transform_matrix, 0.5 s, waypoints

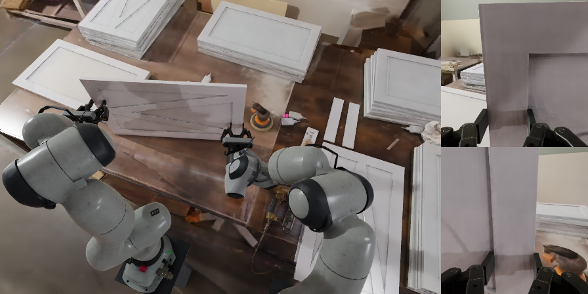R 609 153 157, 95 29 -13, 29 -96 2, 52. L 440 734 264, 95 28 -15, 28 -96 1, 52. Camera -43 -15 1203, 44 17 -88, 36 -93 0
right matrix: 0.119 0.291 0.949 0.609 0.058 -0.956 0.286 0.153 0.991 0.021 -0.130 0.157; gripper: 0.052
left matrix: 0.145 0.284 0.948 0.440 0.057 -0.959 0.279 0.734 0.988 0.014 -0.155 0.264; gripper: 0.052

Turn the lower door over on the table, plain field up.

right matrix: 0.117 0.290 0.950 0.611 0.040 -0.957 0.287 0.157 0.992 0.004 -0.123 0.147; gripper: 0.011
left matrix: 0.118 0.293 0.949 0.441 0.041 -0.956 0.290 0.734 0.992 0.005 -0.124 0.264; gripper: 0.011
